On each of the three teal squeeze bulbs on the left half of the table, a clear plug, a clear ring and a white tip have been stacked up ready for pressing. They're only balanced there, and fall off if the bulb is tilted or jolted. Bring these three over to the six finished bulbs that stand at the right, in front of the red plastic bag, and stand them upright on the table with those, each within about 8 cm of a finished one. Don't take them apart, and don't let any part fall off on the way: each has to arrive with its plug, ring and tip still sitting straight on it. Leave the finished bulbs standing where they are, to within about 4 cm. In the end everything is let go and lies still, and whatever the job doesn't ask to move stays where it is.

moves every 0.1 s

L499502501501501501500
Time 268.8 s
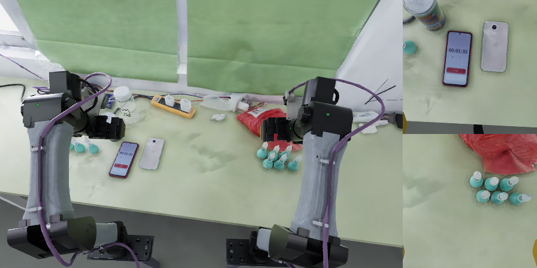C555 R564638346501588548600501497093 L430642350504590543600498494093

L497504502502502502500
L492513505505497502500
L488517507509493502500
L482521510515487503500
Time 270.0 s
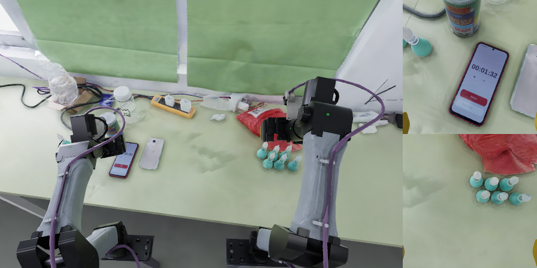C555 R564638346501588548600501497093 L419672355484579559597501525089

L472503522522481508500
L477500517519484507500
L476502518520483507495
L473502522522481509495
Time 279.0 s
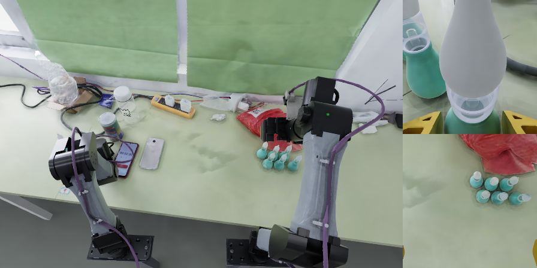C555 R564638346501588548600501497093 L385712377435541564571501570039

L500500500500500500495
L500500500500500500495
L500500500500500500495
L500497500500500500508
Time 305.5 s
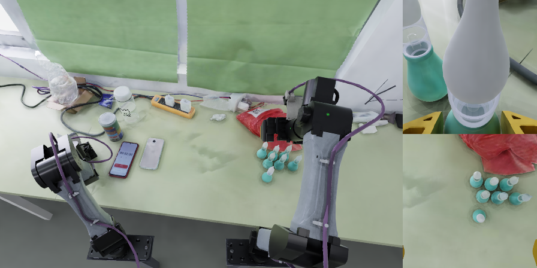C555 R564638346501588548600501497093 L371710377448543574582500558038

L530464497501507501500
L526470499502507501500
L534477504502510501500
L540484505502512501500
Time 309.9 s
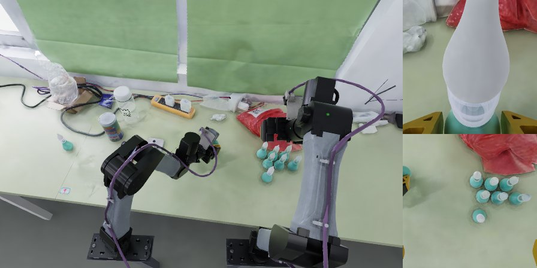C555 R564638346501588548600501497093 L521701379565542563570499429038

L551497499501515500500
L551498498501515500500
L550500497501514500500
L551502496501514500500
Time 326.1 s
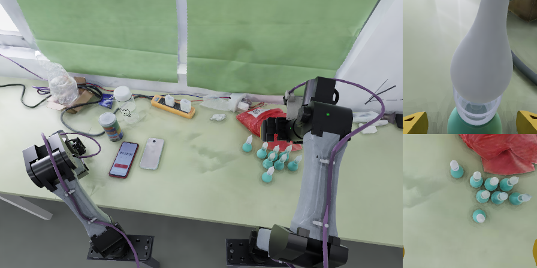C555 R564638346501588548600501497093 L356710380442541570577500564060

L501504501499501499495
L501505501499501499495
L501504501499501500495
L501505500
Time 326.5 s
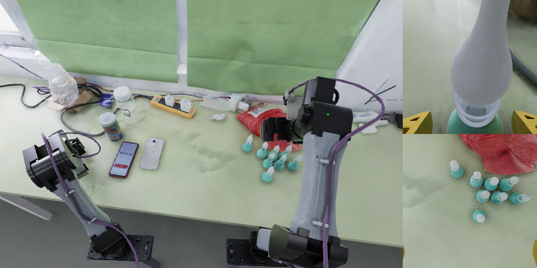C555 R564638346501588548600501497093 L356710380441540570577500564054

L501505500
L502505500
L501505500
L501505500
L501505500
L501505500
L501505500
L501505500
L501503500
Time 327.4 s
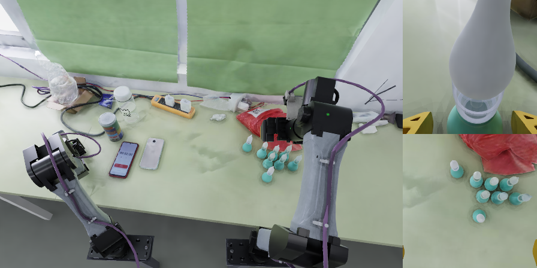C555 R564638346501588548600501497093 L356711380442541570577500564053

hold
hold
hold
L500500500500500500495
L500500499500500500495
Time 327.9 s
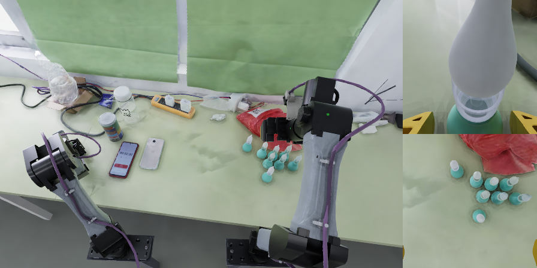C555 R564638346501588548600501497093 L356712380442541570577500564051

L500500499500500500495
L500500499500500500495
L501500499500500500495
L501500500500500500495
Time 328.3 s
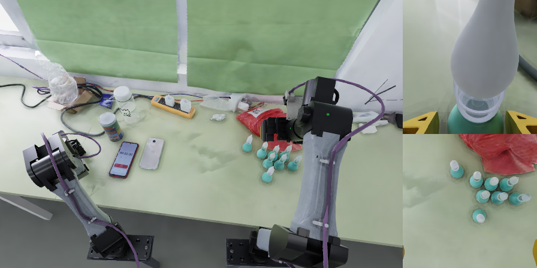C555 R564638346501588548600501497093 L356711380442541570577500564044

L501500500500500500495
L501501499500500500495
L501501500500500500495
L501501500500500500495
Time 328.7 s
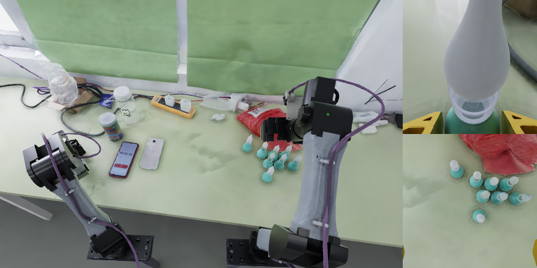C555 R564638346501588548600501497093 L356711380441541570577500564038

L501502499499500500495
L501501499500500500495
L501501500500500499495
L502499500500500499508
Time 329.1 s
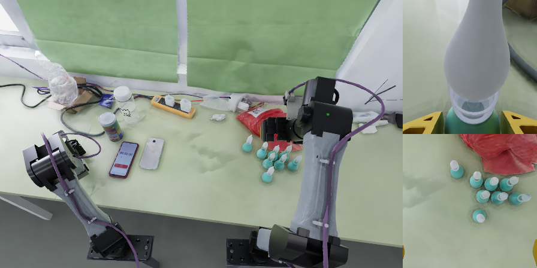C555 R564638346501588548600501497093 L356711380441541570577500564038

L502496500
L504487499
L507478498499501500500
L520472496499504500500
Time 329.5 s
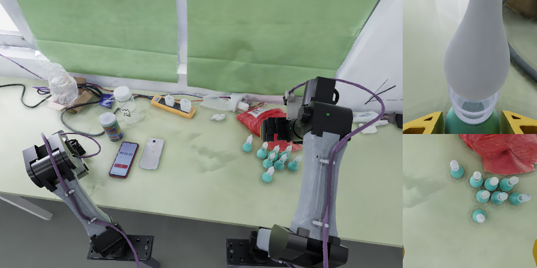C555 R564638346501588548600501497093 L356710380442541570577500564038

L533466494500507500500
L533473494500507500500
L541483498499510499500
L549491500498513499500
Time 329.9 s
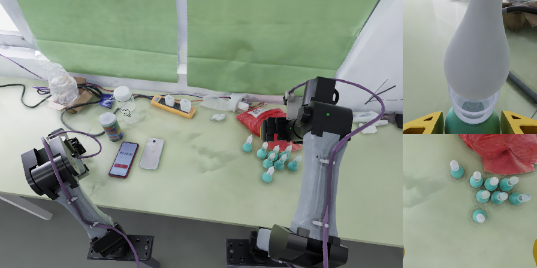C555 R564638346501588548600501497093 L363703377443540572579500562038

L555493499498515498500
L557490500499516499500
L556487501500516500500
L556488501501516501500
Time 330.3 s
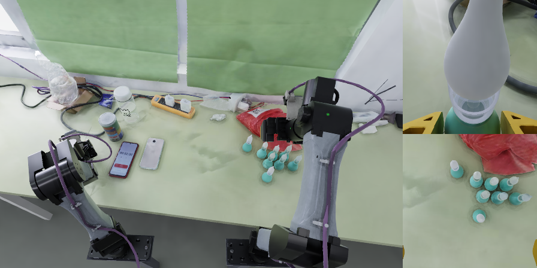C555 R564638346501588548600501497093 L377703376453543577585500552038

L556489501501516501500
L556488500502516501500
L554486500503515501500
L554484501504515502500
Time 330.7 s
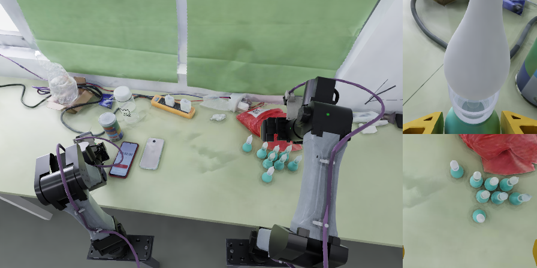C555 R564638346501588548600501497093 L392703374463544582591500541038

L555485501504516502500
L554486500504515501500
L553486498503515501500
L554486498503515501500
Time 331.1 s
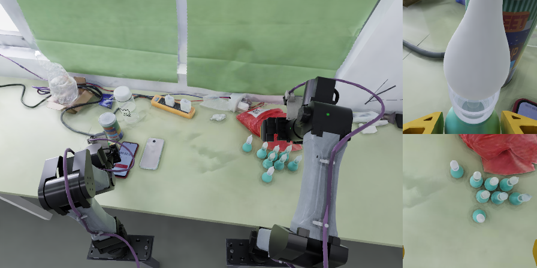C555 R564638346501588548600501497093 L407702374475543586596500528038

L552488497503514501500
L552491495502514501500
L551493493502513500500
L549492493502512500500
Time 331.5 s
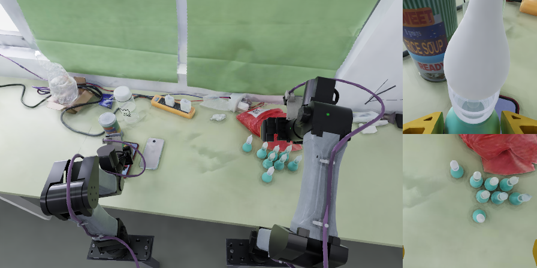C555 R564638346501588548600501497093 L423701373489543590599500512038

L548491493503511500500
L546492493503510500500
L544493492502509500500
L544492493502509499500
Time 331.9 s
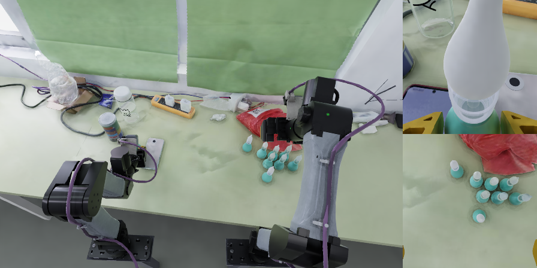C555 R564638346501588548600501497093 L439701372501543590600501498038

L544491492503509499500
L543493491502509499500
L543495490501509499500
L543495491501508499500
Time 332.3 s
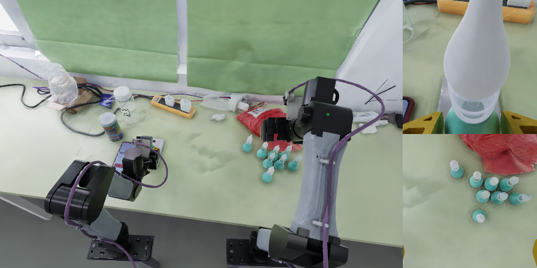C555 R564638346501588548600501497093 L454700371513542590599501486038

L542495492501508499500
L542495493501508499500
L542495495501508498500
L542495497501508498500
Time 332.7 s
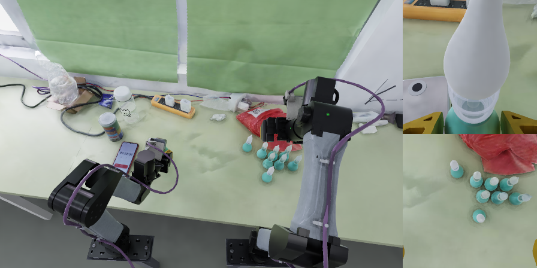C555 R564638346501588548600501497093 L468699368523541588596501474038

L543498497500509499500
L544499497500509499500
L544499497500509499500
L545499496499509499500
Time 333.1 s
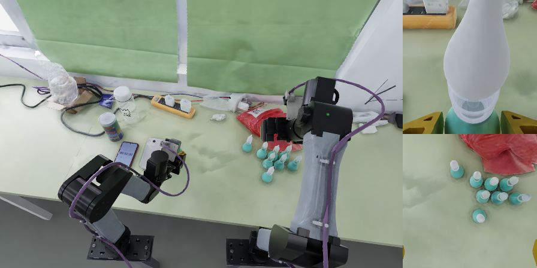C555 R564638346501588548600501497093 L482699367534541585593501462038

L545499496499509499500
L544500495499508499500
L544504494498509500500
L544506493497509501500
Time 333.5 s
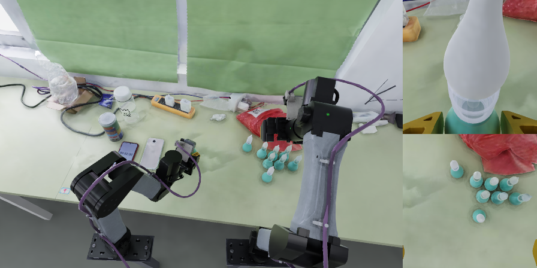C555 R564638346501588548600501497093 L497698366544539581588501452038

L543505494498509501500
L544505493498509501500
L544506492497510501500
L544506491497510502500
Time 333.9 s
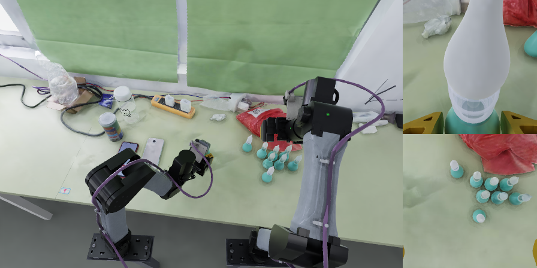C555 R564638346501588548600501497093 L511698366552538576582501443038

L545506491497511502500
L547507490497512502500
L546509489497512503500
L547510487497513503500
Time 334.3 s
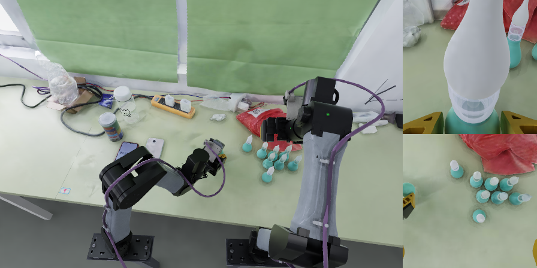C555 R564638346501588548600501497093 L524698365559538572577500437038

L549511486497514503500
L549511486497515503500
L549512486497515503500
L549512486497515503500
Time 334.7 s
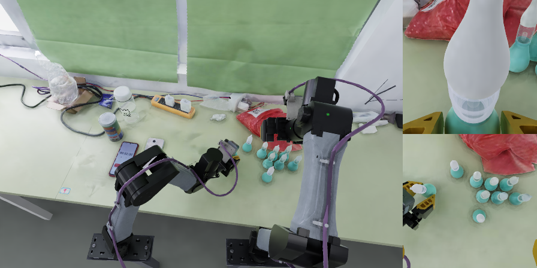C555 R564638346501588548600501497093 L539700365566537565570500429038

L548513485497515504500
L545517485497514504500
L539519486497513504500
L532521487497512504500
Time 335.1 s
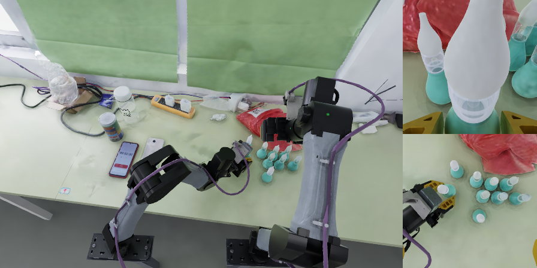C555 R564638346501588548600501497093 L550702364572537559564500423038

L526519487497510504500
L520517487498508504500
L517516487498507503500
L514516487498507503500
